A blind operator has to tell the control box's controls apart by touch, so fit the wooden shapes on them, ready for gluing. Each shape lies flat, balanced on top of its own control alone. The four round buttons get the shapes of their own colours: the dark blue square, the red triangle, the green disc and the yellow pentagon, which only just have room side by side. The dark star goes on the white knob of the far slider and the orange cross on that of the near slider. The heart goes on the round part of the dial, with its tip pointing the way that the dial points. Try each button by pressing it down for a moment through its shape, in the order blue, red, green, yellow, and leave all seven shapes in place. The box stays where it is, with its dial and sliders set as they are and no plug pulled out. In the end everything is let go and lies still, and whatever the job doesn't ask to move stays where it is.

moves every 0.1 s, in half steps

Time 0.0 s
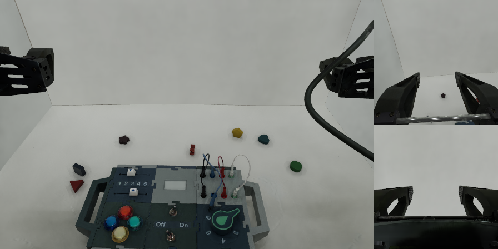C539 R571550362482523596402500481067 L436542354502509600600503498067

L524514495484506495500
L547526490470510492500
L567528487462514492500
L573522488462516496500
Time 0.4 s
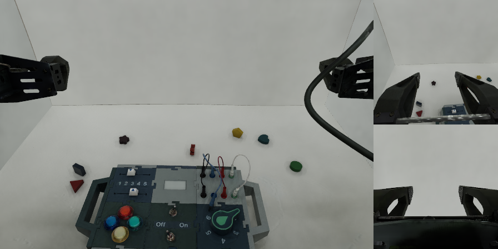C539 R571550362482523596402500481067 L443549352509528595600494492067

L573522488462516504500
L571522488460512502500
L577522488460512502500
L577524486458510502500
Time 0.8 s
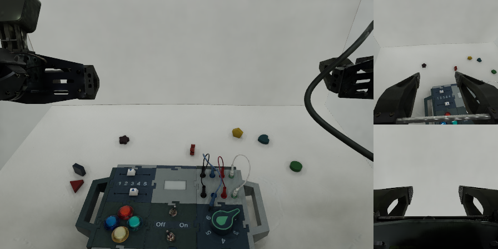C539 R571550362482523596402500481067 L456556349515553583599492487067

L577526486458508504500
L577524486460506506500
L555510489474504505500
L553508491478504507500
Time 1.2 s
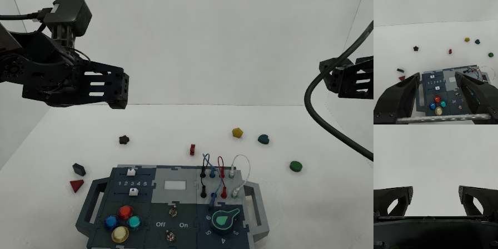C539 R571550362482523596402500481067 L466562347514572568599493486067

L553510491478502507500
L557510489478502507500
L538500492488502503500
L530496496492502504500
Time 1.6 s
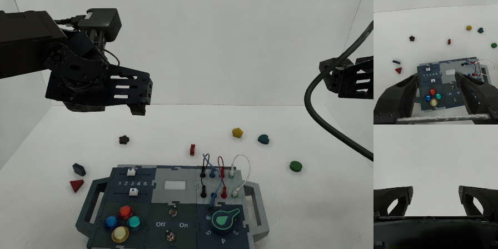C539 R571550362482523596402500481067 L473566345511580559599496487067

L530496496492500504500
L532496496492500504500
L528494495494500504500
L526492497496502502500
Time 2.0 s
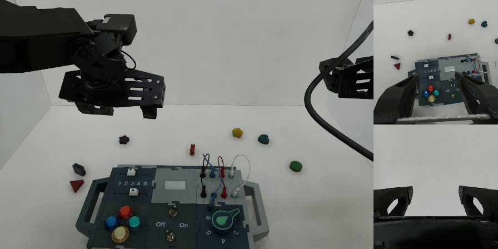C539 R571550362482523596402500481067 L477568345507585553599500488067

L524492497496502500500
L522490497496500500500
L522490497496500502500
L522488495
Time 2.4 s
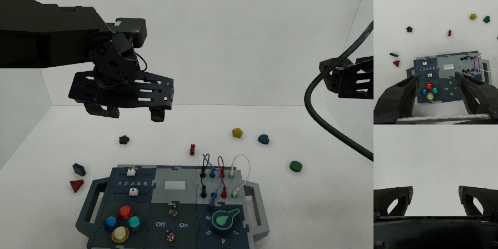C539 R571550362482523596402500481067 L479570344504587549599502489067

L516488497
L512484499
L508482500
L508482500
L508482500
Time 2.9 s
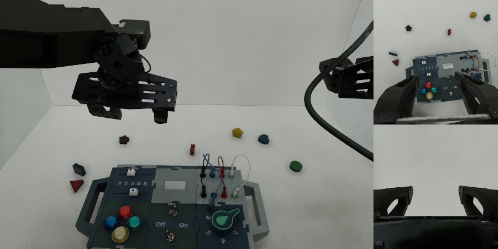C539 R571550362482523596402500481067 L480570344503588548599502489067

L508480500
L506486500
L504488500
L500492500
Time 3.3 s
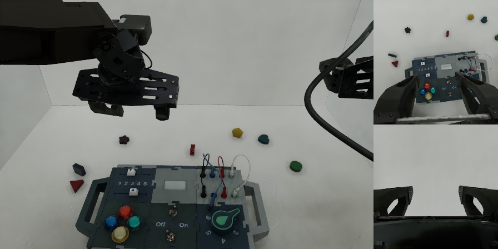C539 R571550362482523596402500481067 L481569344505587549599501488067

hold
hold
hold
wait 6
L491522520494494502500
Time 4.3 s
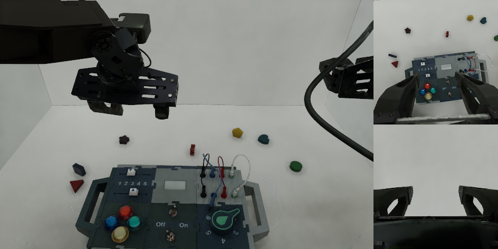C539 R571550362482523596402500481067 L481568344505587549599501488067

L480542539490490501500
L469556554486484503500
L476542543490488501500
L478542543490490501500
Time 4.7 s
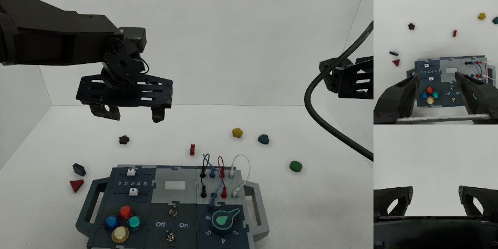C539 R571550362482523596402500481067 L477576351500590544600502495067

L475544549490488499500
L467554558488484499500
L476540543492488500500
L478540543490490499500
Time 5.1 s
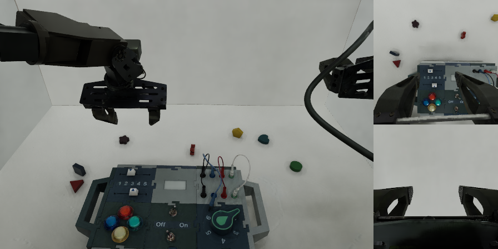C539 R571550362482523596402500481067 L473584358497593538600502501067

L475546549490490499500
L469554556488488499500
L476538543492490500500
L476538543492490498500
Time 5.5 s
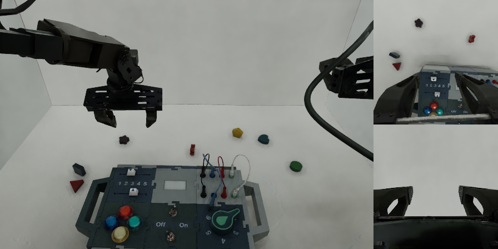C539 R571550362482523596402500481067 L469592366495595531600503506067

L473546549490490497500
L467552558488488497500
L474536543492492498500
L476536543492492498500
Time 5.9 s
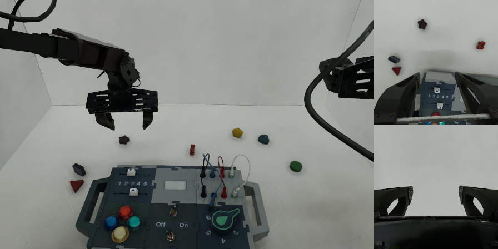C539 R571550362482523596402500481067 L465600372494597525599503511067

L475542549490492497500
L469552556488490497500
L474536541492492498500
L474536539492492496500
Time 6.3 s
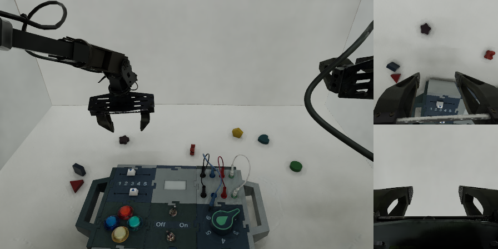C539 R571550362482523596402500481067 L462608380494598519599503514067

L474542547490492495500
L465550554488492495500
L472532541492492498500
L474534541492492496500
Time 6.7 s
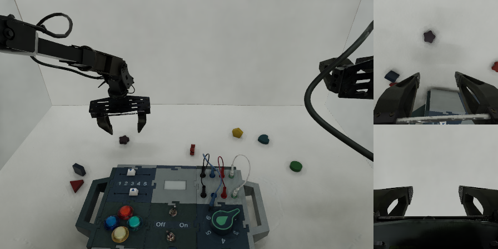C539 R571550362482523596402500481067 L457616387495599512598503517067

L474538547492494496500
L467544550490494495500
L472530543494494496500
L476524535494494496500
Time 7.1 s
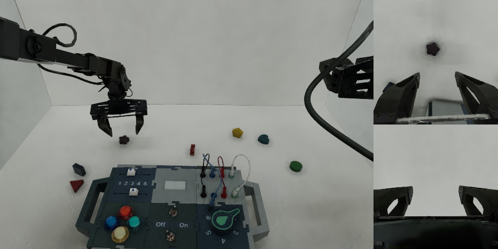C539 R571550362482523596402500481067 L454625395496600506598502520067

L482520533496496496500
L480518529496496496500
L481512527496496496500
L485506523498496498500
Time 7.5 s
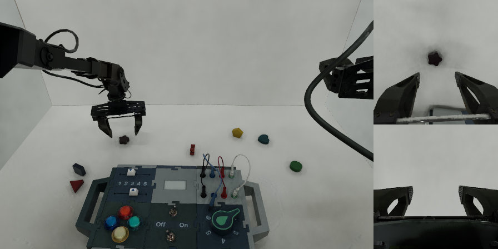C539 R571550362482523596402500481067 L451630399498600502598502521067

L485504519498496498500
L489502517
L489502515
L487500515500496498500
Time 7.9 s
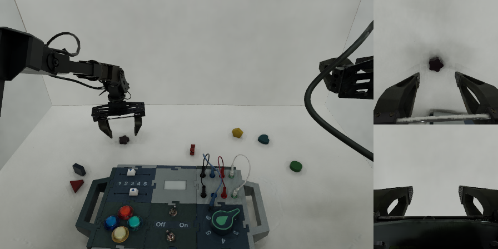C539 R571550362482523596402500481067 L451633402498600501598502521067

L487498517
L487494513
L487490511
L492488508
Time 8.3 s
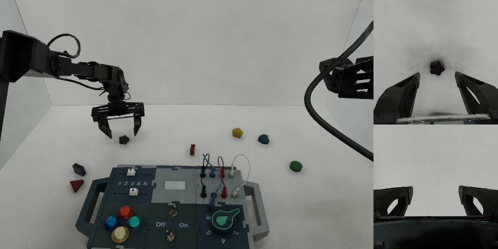C539 R571550362482523596402500481067 L450634403498600500598502522067

L494488506
L492488506
L494488504
L496490504
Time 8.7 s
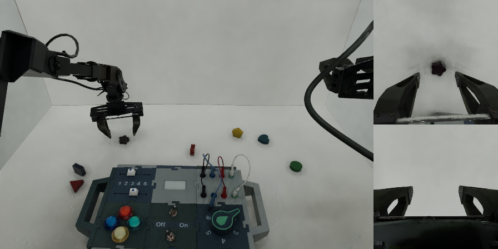C539 R571550362482523596402500481067 L449634403498600500597502523067

L498490504
L502490504
L502490504
L502492504
L502492504
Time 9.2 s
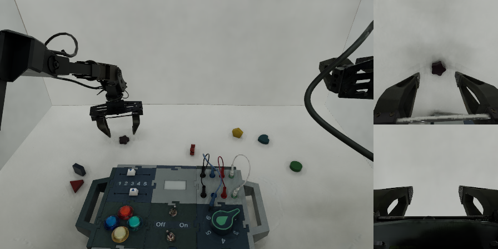C539 R571550362482523596402500481067 L449633403499600501597501523067

hold
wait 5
L502506500
L502512498498500498500
L502514500
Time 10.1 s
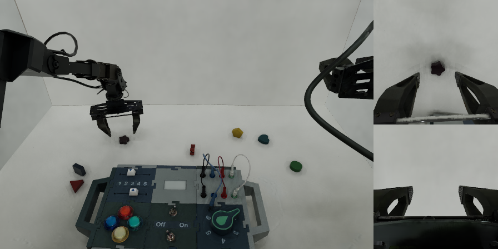C539 R571550362482523596402500481067 L449632404499600501597500523067

L502520498
L500528496
L500528496
L500534494
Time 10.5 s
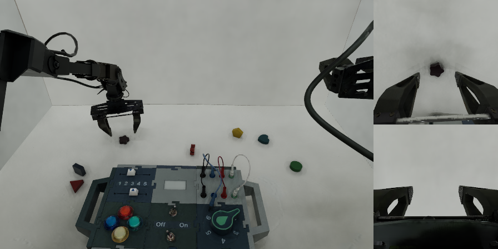C539 R571550362482523596402500481067 L449633404500600502597500523067

L500534494
L500536492
L502532494
L500536492
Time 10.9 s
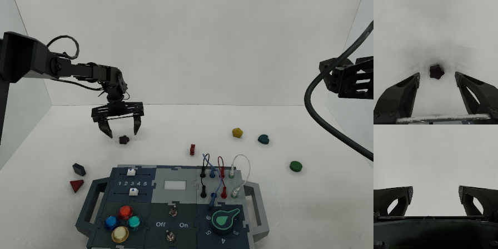C539 R571550362482523596402500481067 L450635405500600502597500523067

L502534492
L500530492
L501526490
L498522492
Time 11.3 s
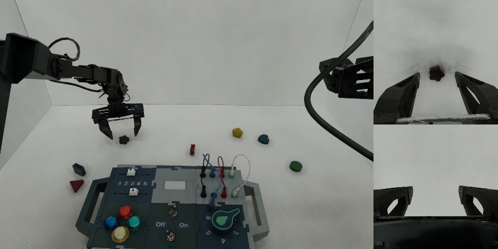C539 R571550362482523596402500481067 L450636405500600502597500523067

L501522490
L500522492
L500516494
L498510496
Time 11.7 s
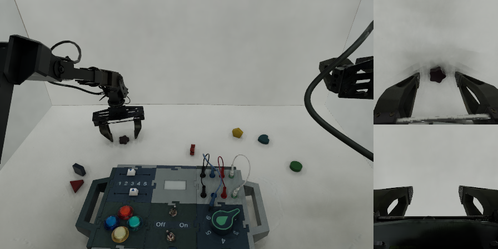C539 R571550362482523596402500481067 L450638404500600501597500523067

L500506498
hold
hold
hold
hold
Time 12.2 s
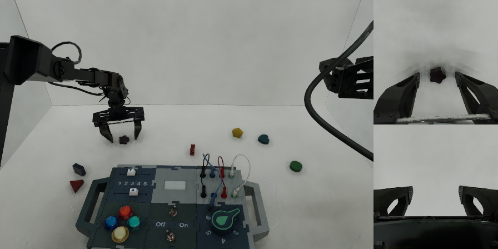C539 R571550362482523596402500481067 L449639404500600500597500523067

L500500498500502500460
L500500498500502500460
L500500498498502500470
L500500498498502500490
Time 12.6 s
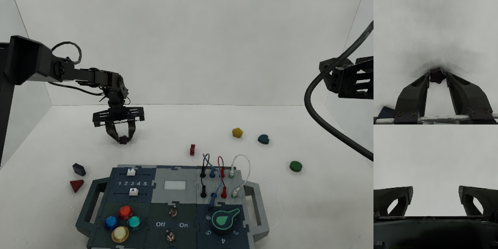C539 R571550362482523596402500481067 L449639404500600500597500523030

L500500500500500500494
L500500498500500500494
L500500500500500500494
L502500500500500500504
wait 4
L502488500500500500490
L502476502
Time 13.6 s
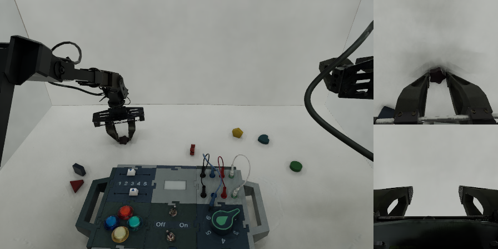C539 R571550362482523596402500481067 L449639403500600500597500522030

L509440480502502498490
L518404459
L529384437506506500490
L538390422504508500490
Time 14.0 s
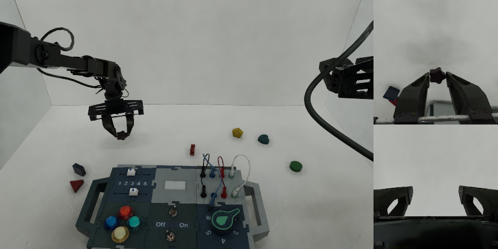C539 R571550362482523596402500481067 L452626395500600500598500521030

L541404408502510500490
L539412400502510500490
L531430407502510500490
L528446417502510500490
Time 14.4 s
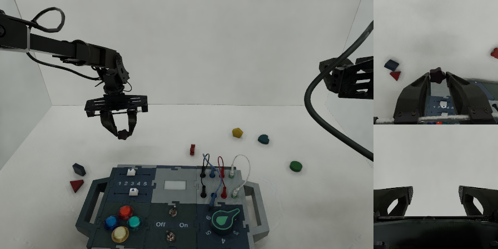C539 R571550362482523596402500481067 L459612380500600500599500514030

L526456423502510500490
L519472449
L521478449502508500490
L521480439500510500490
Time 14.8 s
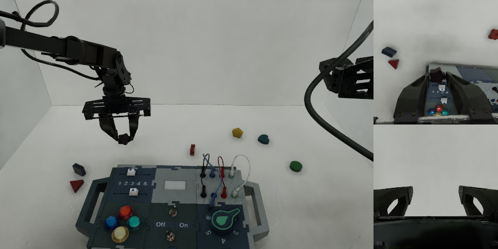C539 R571550362482523596402500481067 L462607369500600501600500509030

L524480433500510502490
L521486449502508500490
L514500457500508500490
L512510463500506500490
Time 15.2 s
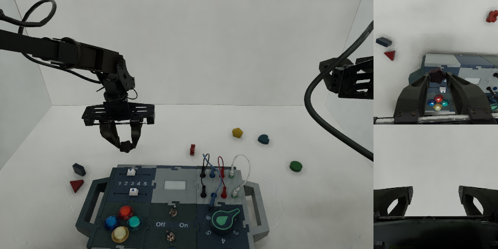C539 R571550362482523596402500481067 L465606361500600501600500504030

L510514464500506502490
L510514470
L509510476502504500490
L505510480
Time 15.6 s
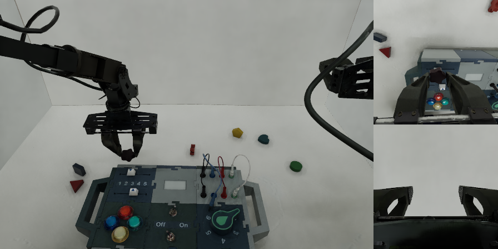C539 R571550362482523596402500481067 L467608356500600501600500501030

L507508482500504500490
L505508482
L507508482500504500490
L505508484
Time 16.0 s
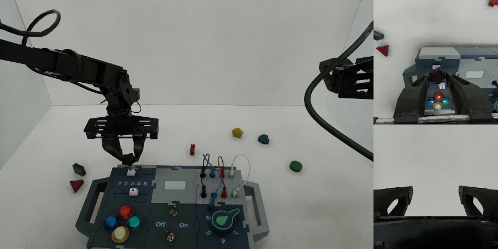C539 R571550362482523596402500481067 L468609354500600501600500500030

L503504490
L500504492
L502502496
hold
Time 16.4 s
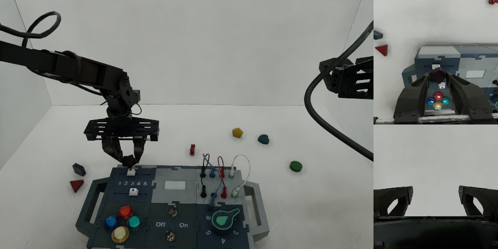C539 R571550362482523596402500481067 L468610353500600501600500499030

L502502496
L500502496
hold
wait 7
L500506500500500500504
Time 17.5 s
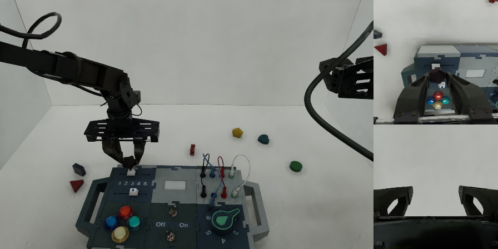C539 R571550362482523596402500481067 L468610353500600501600500499030

L500510502
L500512500
L498518498
L498520498
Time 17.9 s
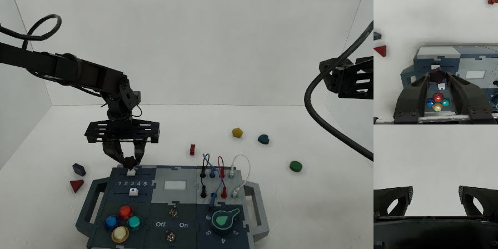C539 R571550362482523596402500481067 L468611353501600502600499499030

L498520498
L498522498
L500524498
L498522498
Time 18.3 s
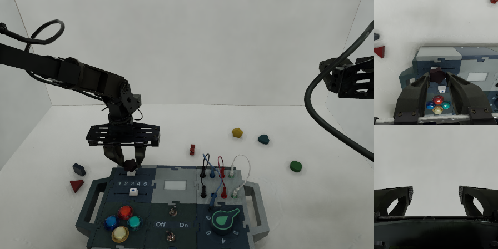C539 R571550362482523596402500481067 L468613353501600502600499499030

L498516496
L498510498
L498508498
L498510498
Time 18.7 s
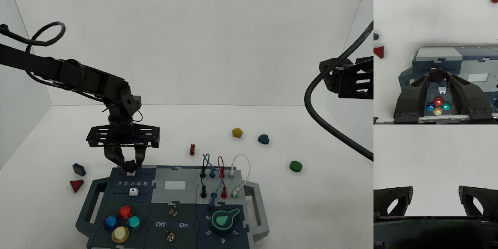C539 R571550362482523596402500481067 L468614353501600502600499499030

L498510496
L498506498
hold
hold
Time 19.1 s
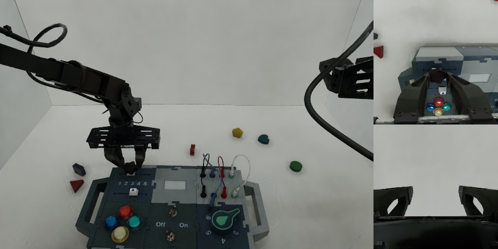C539 R571550362482523596402500481067 L468615353500600501600500499030

hold
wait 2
L500500500500500502517
L500500500500500502517
L502500500500500500511
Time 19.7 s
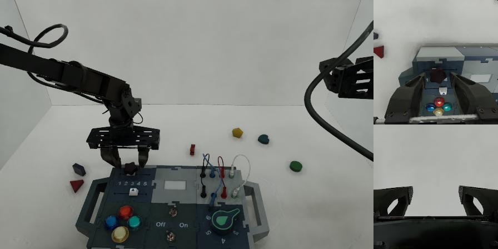C539 R571550362482523596402500481067 L468615353500600501600500499045

hold
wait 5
L502490502
L502482502502500500500
L504470506504500498500
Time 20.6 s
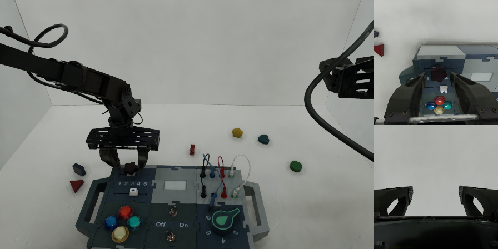C539 R571550362482523596402500481067 L468614352499600500600501499046

L505456510508500496500
L518452535506502498500
L533454558506506498500
L539462566502508498500
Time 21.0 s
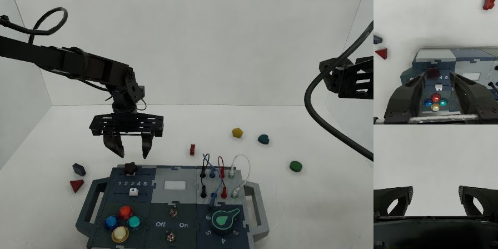C539 R571550362482523596402500481067 L470608356500600502600500498046

L543486568502508498500
L542506572500508500500
L544516574500508500500
L542526570500508500500
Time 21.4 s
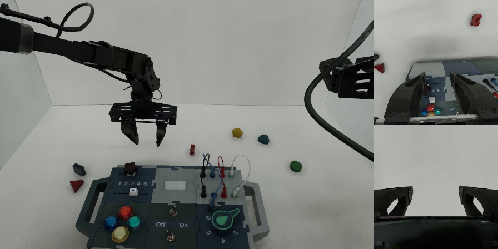C539 R571550362482523596402500481067 L478610369499600501600501494046

L543532568502506498500
L543538566502508498500
L530522546504506498500
L526524541502504498500
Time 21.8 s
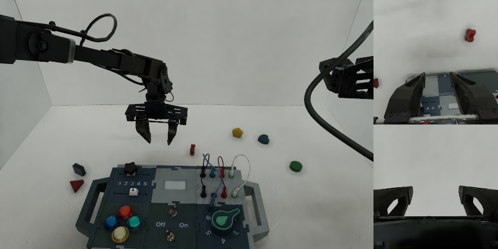C539 R571550362482523596402500481067 L483617378499600500600501491046

L529532552502506498500
L535544558502506498500
L524526541
L526522541504504498500
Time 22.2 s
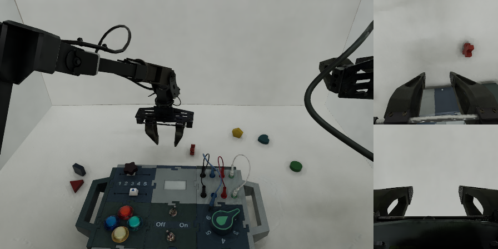C539 R571550362482523596402500481067 L486625384499600499599501489046

L528524546504506498500
L530526548504506498500
L528518542504506498500
L522506531504506498500
